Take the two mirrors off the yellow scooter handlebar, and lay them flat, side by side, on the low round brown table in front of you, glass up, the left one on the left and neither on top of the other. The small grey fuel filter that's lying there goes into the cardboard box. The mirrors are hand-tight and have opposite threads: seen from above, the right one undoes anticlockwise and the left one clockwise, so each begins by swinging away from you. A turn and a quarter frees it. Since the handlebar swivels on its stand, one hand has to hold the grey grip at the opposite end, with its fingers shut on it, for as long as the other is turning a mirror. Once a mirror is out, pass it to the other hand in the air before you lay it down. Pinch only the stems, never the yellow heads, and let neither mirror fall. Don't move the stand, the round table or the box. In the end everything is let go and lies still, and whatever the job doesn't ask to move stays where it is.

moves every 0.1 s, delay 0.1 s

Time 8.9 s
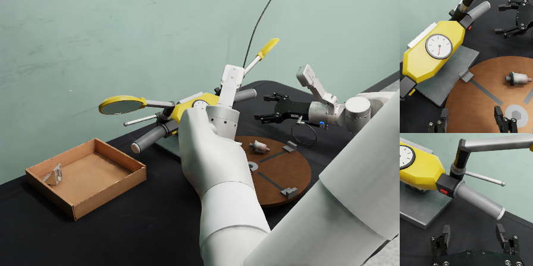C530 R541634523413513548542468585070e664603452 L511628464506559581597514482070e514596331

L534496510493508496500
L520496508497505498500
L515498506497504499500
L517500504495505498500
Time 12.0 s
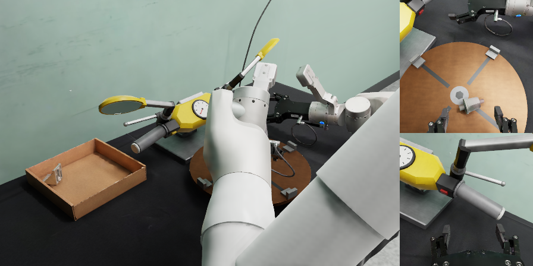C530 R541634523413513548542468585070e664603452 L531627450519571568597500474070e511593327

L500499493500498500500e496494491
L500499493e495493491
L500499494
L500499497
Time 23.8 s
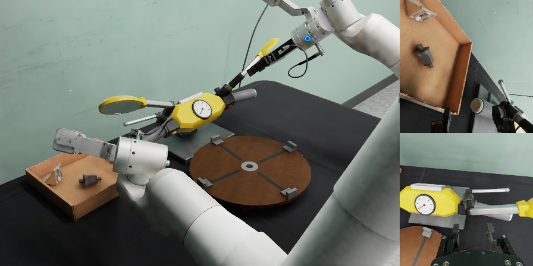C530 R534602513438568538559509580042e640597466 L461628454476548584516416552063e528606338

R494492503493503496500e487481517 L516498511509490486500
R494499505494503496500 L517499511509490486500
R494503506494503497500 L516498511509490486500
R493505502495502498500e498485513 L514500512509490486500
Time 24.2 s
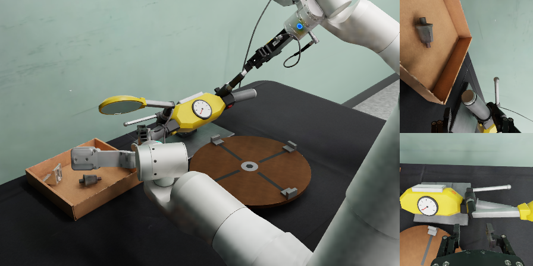C530 R532601514443575533563513577041e635590472 L467627458472542586491409542062e538610342

R495504502497501499500e505483515 L511501513509489486500
R500501504487519506500 L506503516508490487500
R501500503474536514500 L501504518508492488500
R499502497482523510500e503499501 L498503512505496493500e494499504
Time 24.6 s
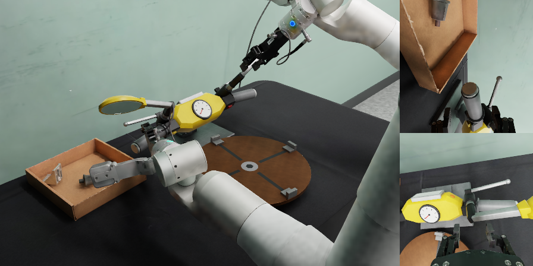C530 R531602515445577532578535551041e634587475 L470628464467537587467409526062e545611348

R500502498487517507500e509492508 L497502510502498497500e487498499
R501499501487520507500 L495504510500499499500
R501499502488519507500 L497503512501499499500
R500499500489515506500 L498502510501499499500
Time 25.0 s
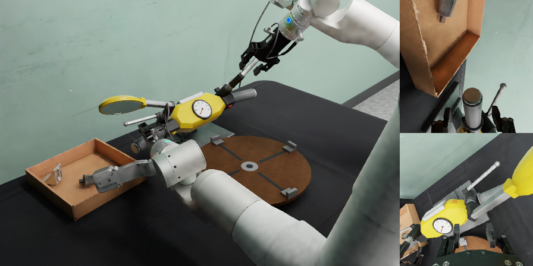C530 R531602514445577531583549525041e635586475 L468629467466536587463410523062e543611350

R501500500491512505500e507492507 L499502509501499499500e490498500
R501499501489517507500 L498502508e488497498
R501499501484523509500 L498503507
R499501498481525510500e500498501 L498502508
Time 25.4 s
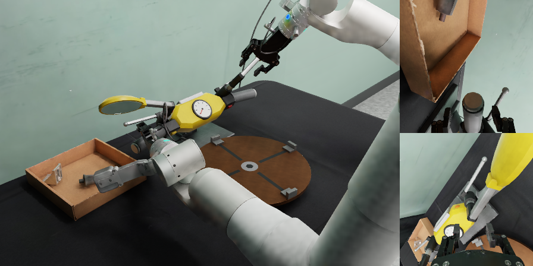C530 R531602514445577531578561488041e637585476 L467631470465536587461410522062e541610351

R500500499487518507500 L498501506
R500499501496507503500 L500500504500500500460
L501499503500500500460e495499498
L501499502500501500460e495499498
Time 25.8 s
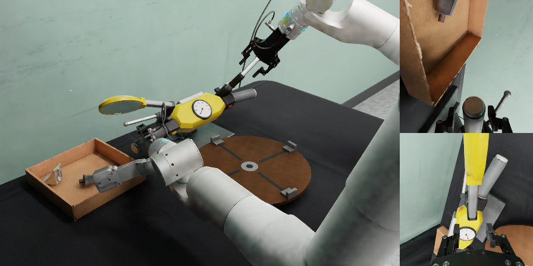C530 R531602515445577531571563469041e636585476 L466631471465536587461410521041e540610352

L501500501499501501468
L501501501499500500471
L501501501500500500471
L501501501500500500471
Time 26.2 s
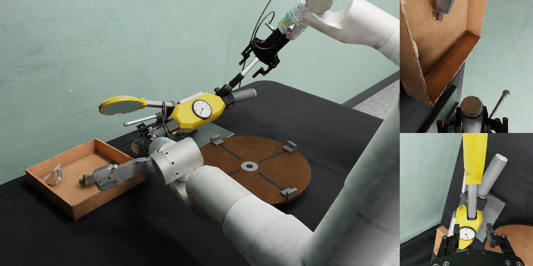C530 R531602514445577531571563469041e636585476 L466631472465536587462410522029e539609351

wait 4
R495509505
R489518511
R488523511
R488520509
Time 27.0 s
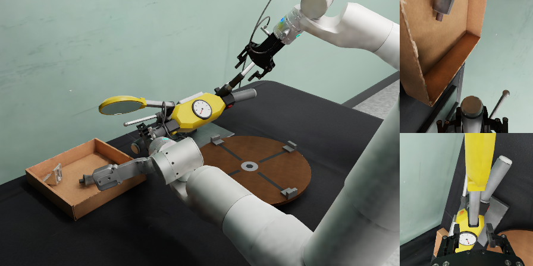C530 R528606517445577531571564470041e635586476 L466631472465536587462410521029e539609351

R490513506e496496502
R493508504e498495504
R498503504501500500460
R501501503501500500460
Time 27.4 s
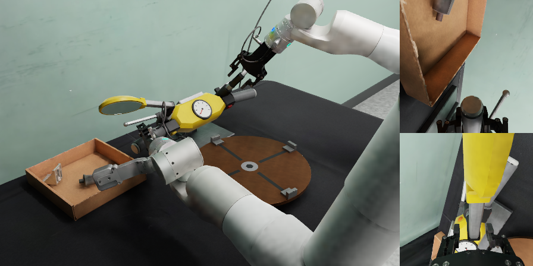C530 R524612518445577531571563470034e633585476 L466631472465536587462410521029e539609351

R501500502500500500472
R501500502500500500483
R502500502500500500483
R502500502500500500483
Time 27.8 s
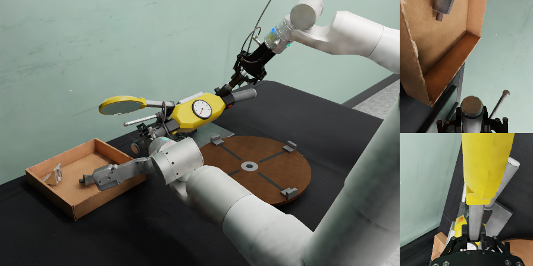C530 R524612519444577531571564470018e633584476 L466631472465536586462410521029e539609351

R501500502509488495490
R501499502518476490490
R501499502521472488490
R501499502521472488490
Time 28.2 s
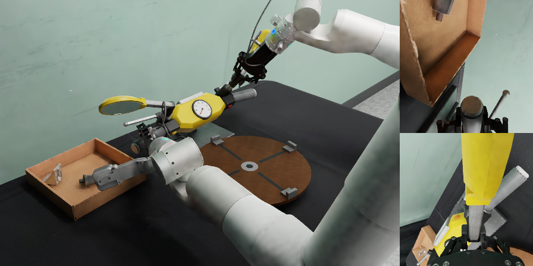C530 R524612519444577531580559498018e635582478 L466631472465536586462410521029e539609351

R501499502521472488490
R501499502521472488490
R501499502521471488490
R501499502521471488490
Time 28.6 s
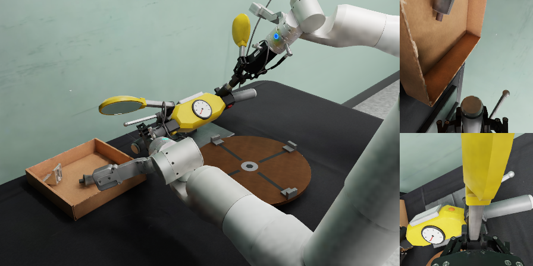C530 R524612519444577531579538549018e637576482 L466631472465536586462410521029e539609351

R500499501521472488490
R500499501521472488490
R500498501521472488490
R500498501521472488490
